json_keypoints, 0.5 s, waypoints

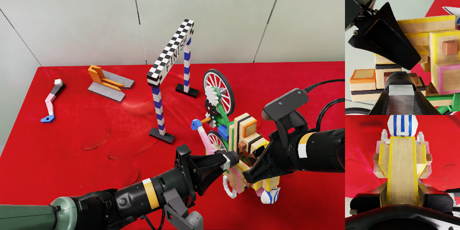R 196 -161 229, 32 29 -90, -52 85 9, 31. L 175 -77 241, 44 -89 -10, -33 -6 -94, 19. Camera 13 -3 693, 52 3 -85, -1 -100 -4
{"right": {"points": [158.5, -195.9, 337.6, 209.6, -182.8, 226.9, 183.1, -139.4, 231.6]}, "left": {"points": [123.1, 30.0, 252.3, 168.9, -78.5, 222.1, 181.8, -76.3, 259.0]}}

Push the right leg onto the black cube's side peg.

{"right": {"points": [157.6, -194.6, 338.5, 200.3, -167.3, 229.2, 189.9, -150.4, 231.2]}, "left": {"points": [117.2, 39.7, 254.8, 166.1, -68.3, 233.6, 172.7, -67.1, 252.4]}}
